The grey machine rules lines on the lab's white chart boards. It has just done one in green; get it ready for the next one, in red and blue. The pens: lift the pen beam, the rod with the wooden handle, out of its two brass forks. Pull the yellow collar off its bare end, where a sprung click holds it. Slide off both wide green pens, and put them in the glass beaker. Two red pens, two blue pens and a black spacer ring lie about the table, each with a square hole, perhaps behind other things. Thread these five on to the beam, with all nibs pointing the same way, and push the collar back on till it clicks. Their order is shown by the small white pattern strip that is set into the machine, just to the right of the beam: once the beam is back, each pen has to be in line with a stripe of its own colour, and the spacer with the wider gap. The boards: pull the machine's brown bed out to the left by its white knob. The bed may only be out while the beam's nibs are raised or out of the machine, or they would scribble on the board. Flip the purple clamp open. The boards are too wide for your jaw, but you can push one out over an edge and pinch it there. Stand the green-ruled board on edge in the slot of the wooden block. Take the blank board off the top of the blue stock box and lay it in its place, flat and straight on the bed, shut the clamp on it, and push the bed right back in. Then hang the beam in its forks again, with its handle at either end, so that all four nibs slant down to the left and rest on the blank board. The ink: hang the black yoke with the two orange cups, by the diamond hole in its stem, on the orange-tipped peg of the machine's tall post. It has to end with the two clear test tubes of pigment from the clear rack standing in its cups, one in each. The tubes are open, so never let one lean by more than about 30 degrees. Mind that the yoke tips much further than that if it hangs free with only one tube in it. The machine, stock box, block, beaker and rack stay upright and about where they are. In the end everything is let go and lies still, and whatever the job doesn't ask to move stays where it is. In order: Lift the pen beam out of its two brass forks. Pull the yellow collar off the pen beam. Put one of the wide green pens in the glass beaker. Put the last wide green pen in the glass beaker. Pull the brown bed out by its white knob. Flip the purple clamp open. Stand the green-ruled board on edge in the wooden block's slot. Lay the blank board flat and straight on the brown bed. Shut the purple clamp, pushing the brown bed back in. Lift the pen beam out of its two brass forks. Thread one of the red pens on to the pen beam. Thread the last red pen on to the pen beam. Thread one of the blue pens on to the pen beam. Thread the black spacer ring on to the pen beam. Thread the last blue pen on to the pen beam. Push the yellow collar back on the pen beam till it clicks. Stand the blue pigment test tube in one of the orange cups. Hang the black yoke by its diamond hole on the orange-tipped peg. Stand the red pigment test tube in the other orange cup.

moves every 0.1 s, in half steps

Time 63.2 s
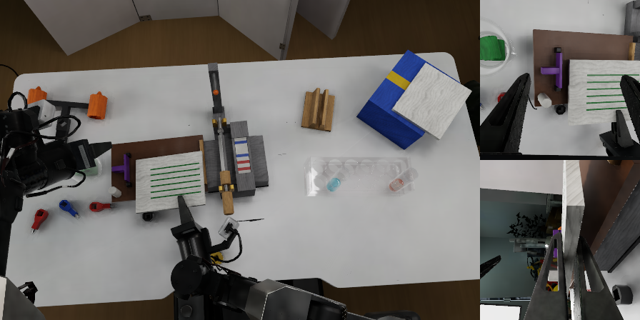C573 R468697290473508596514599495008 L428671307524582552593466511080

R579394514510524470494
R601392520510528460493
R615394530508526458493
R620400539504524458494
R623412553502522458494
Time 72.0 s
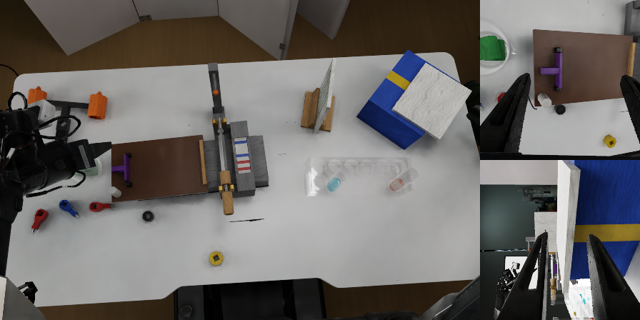C573 R633696338431509571508600495030 L428671307524582552593466511080

hold
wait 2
R489504511498502500510
R477508523498502500510
R464508528500498498506
R462508528
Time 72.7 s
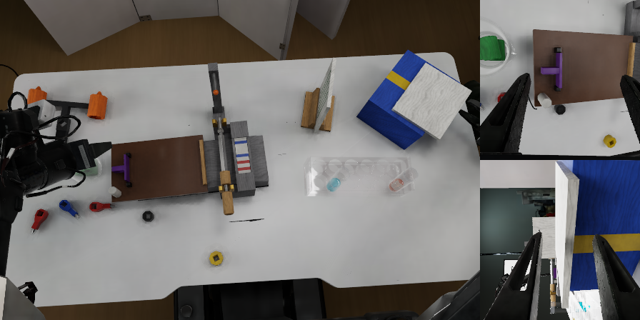C573 R629697342431510572508599494040 L428671307524582552593466511080

R471508526
R475506525
R483504515
R492502506
hold
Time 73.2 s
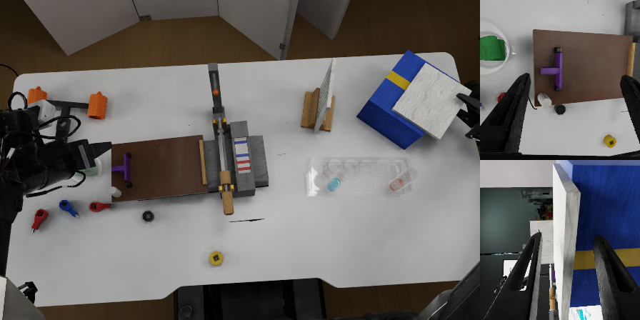C573 R625698346431511571508599493040 L428671307524582552593466511080

hold
hold
R500500502502502500460
R500500502502502500460
R498502500500500500476
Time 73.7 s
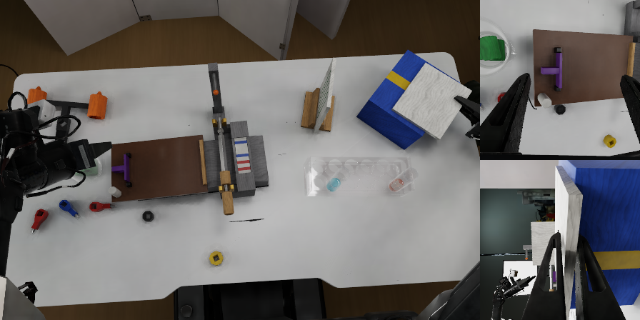C573 R625698346431510572508600495010 L428671307524582552593466511080

R500502500500500500491
R500502500500500500492
R500502500500500500492
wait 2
R498486500
R498472500
R498448500
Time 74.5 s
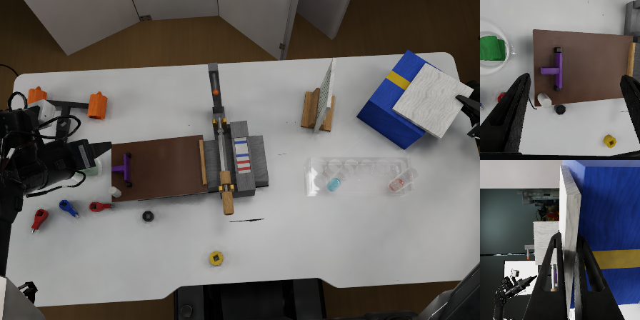C573 R625695346431510572508599493008 L428671307524582552593466511080

R498432502
R488424505496504500494
R477412511496506498494
R441414515486514497494
R417424518474522499494
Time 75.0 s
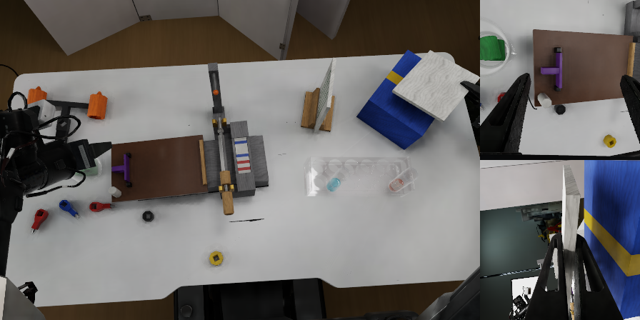C573 R620683349440520577505598479008 L428671307524582552593466511080

R377422507472522498494
R360420498474526495494
R347422486484520491493
R341428477493512490493
R341440473501508488493
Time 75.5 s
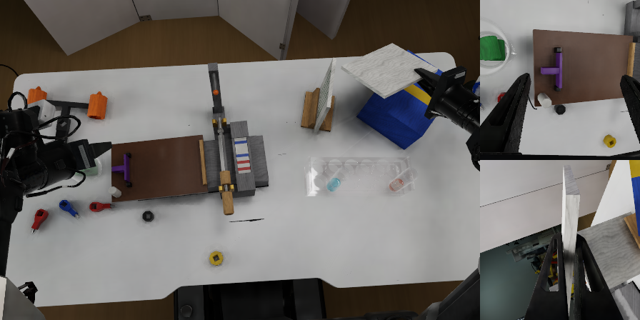C573 R592672349459539582503591458008 L428671307524582552593466511080

R341450469505504486494
R342460463509500488494
R344466457511498491494
R345472449511496491494
R347480446509496490493
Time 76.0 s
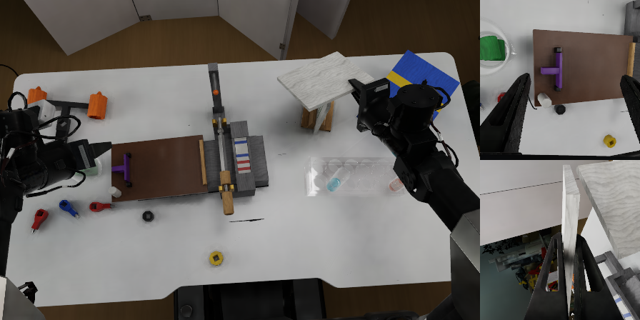C573 R552668340469543585514590460008 L428671307524582552593466511080

R349488438509496490493
R351494432509496490493
R356500422509498490494
R362504418509500488494
R367510411509502488494
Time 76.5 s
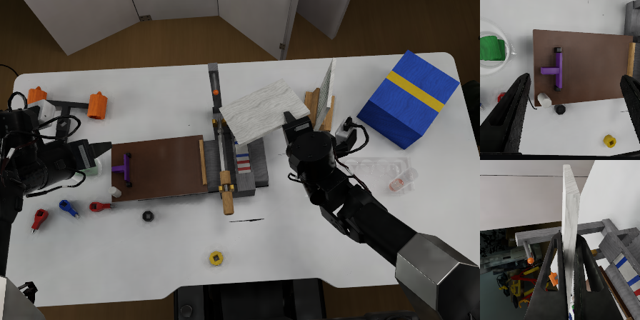C573 R520671323478542588525590464008 L428671307524582552593466511080

R369512407509502490494
R369512403512506493494
R373514403516510493494
R367518405522512501494
R367522411526514507494
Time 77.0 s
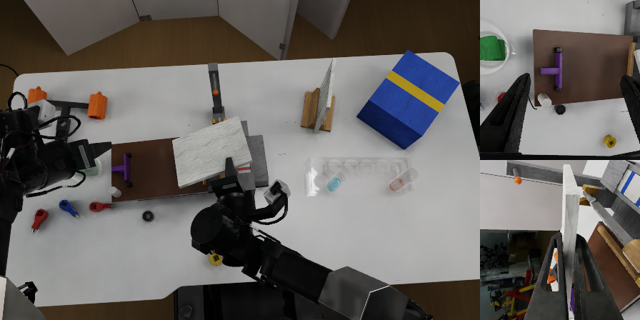C573 R492676301493529595527593474008 L428671307524582552593466511080

R368536429527516521494
R371546445528518532493
R400554465522516531494
R427556478516510529494
R462550490509506519494
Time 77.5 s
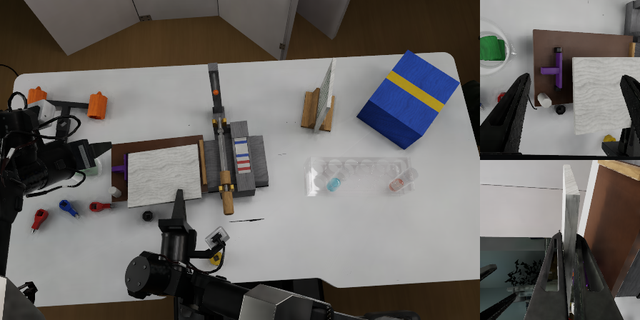C573 R468692291503511599507599489008 L428671307524582552593466511080

R486540497503502514494
R496516500502502508494
R498496500
R498484500502500506494
R500482500502500506494
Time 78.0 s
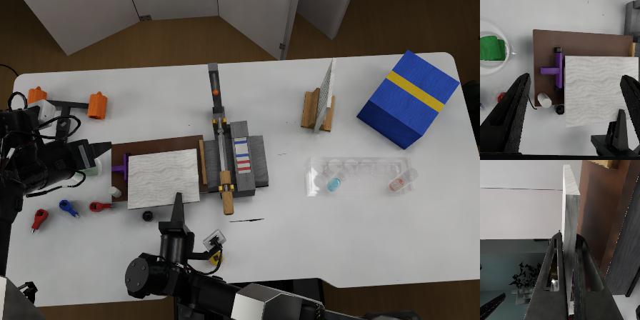C573 R467697291504510599504599490008 L428671307524582552593466511080

R500482500502500506494
R500482500502500506494
R500486500
R500492500
hold
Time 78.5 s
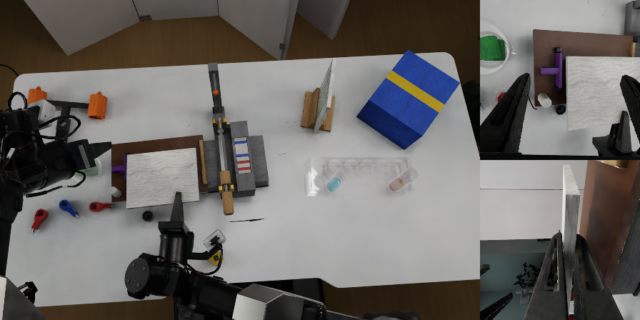C573 R467695291503510599502599490008 L428671307524582552593466511080

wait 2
R504510500
R508520500498498502494
R508532500
R504536500
R500534500
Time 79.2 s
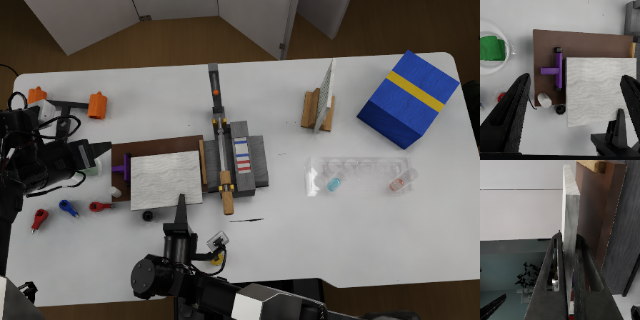C573 R468700290503510599501599490008 L428671307524582552593466511080

R498536500
R498524500
R500512500
R498504500
hold
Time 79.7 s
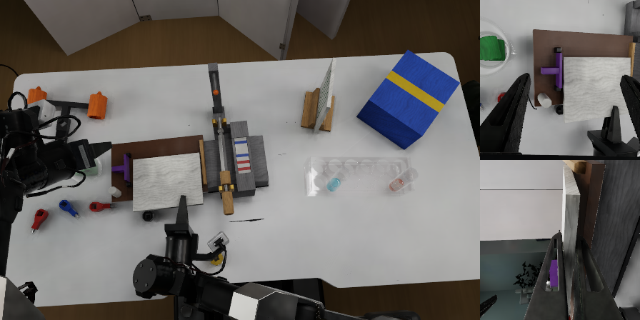C573 R468703290503510599501599490008 L428671307524582552593466511080

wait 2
R500502500500500500534
R500502500500500500534
R500504500500500500524
R500504500500500500505
hold
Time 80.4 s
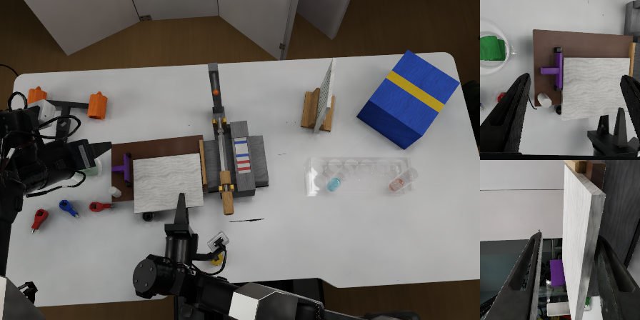C573 R468703290503510599501599490040 L428671307524582552593466511080

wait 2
R500508500
R500516500
R500512500
R502510500
R505502480
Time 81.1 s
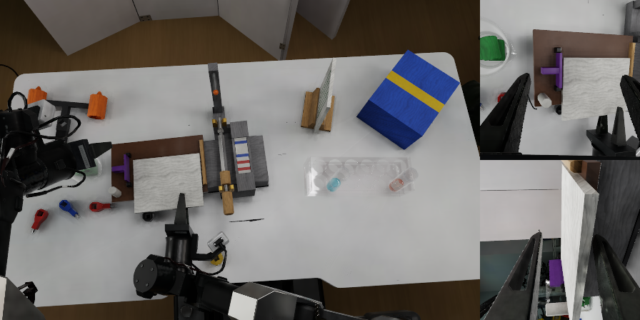C573 R468704290503510599499599490040 L428671307524582552593466511080

R506498462
R503498454
R500492458
R498496472498492494500
R493498482497486490500
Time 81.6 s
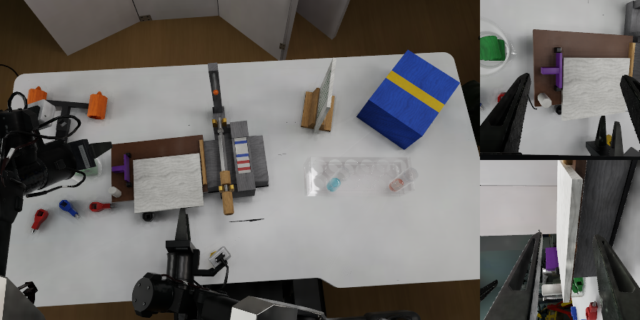C573 R468705282500511599503599489040 L428671307524582552593466511080

R488496491491470485500
R484494497487458479500
R486488497485452475500
R484486499484448471500
R482488497482444469500
